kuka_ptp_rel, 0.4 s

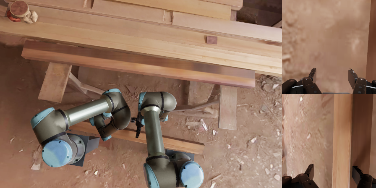R joints 102 28 72 -142 -80 100, 128 -83 107, -76 2 -65, 65 -1 -76, 74. L joints 38 38 79 -213 -96 -145, 253 152 72, -3 -13 -99, -100 -6 4, 64. Camera 144 22 1863, 20 -4 -98, 16 -98 8

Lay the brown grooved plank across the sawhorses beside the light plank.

R: GRIP(73.2)
L: PTP_REL {A1 10.96, A2 1.20, A3 -5.32, A4 4.42, A5 -16.49, A6 11.31}
